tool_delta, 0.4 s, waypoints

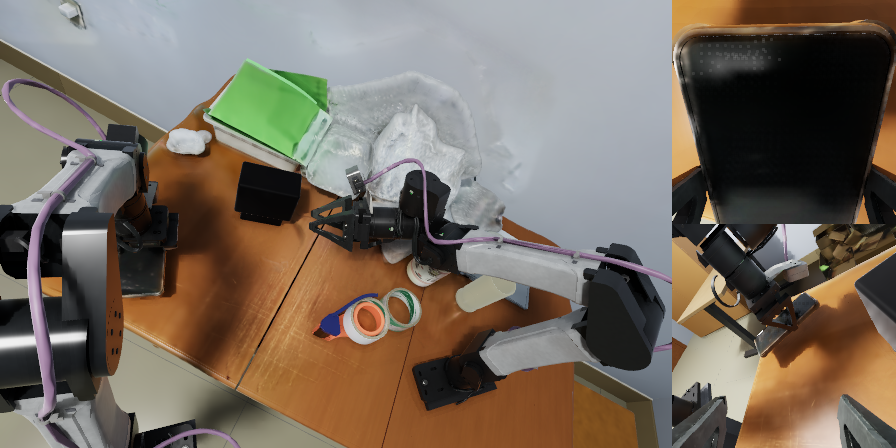R 137 517 332, -96 27 2, 18 59 79, 57. L -158 654 301, 4 100 3, 98 -4 17, 79. Camera 711, 27 81 52, 95 -32 0

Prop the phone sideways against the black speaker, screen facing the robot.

R500500500500500500499 L511562438469530464474
